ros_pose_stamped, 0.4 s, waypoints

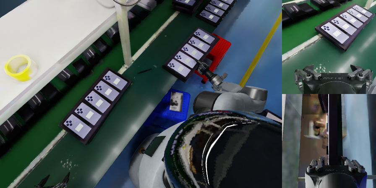R 190 -726 9, 97 -24 -2, -2 1 -100, 43. L 369 348 146, 39 -54 -74, -71 -69 14, 102. Camera 100 51 971, 24 -31 -92, -79 -61 0
right_pose: {position: {x: 0.1899, y: -0.7261, z: 0.0092}, orientation: {x: -0.439, y: 0.562, z: -0.551, w: 0.434}}
right_gripper: {position: 0.0431}
left_pose: {position: {x: 0.3690, y: 0.3476, z: 0.1464}, orientation: {x: 0.870, y: -0.340, z: 0.299, w: 0.195}}
left_gripper: {position: 0.1018}

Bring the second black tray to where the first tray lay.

right_pose: {position: {x: 0.1951, y: -0.7276, z: 0.0093}, orientation: {x: -0.436, y: 0.559, z: -0.553, w: 0.437}}
right_gripper: {position: 0.0426}
left_pose: {position: {x: 0.3689, y: 0.3477, z: 0.1462}, orientation: {x: 0.870, y: -0.340, z: 0.300, w: 0.195}}
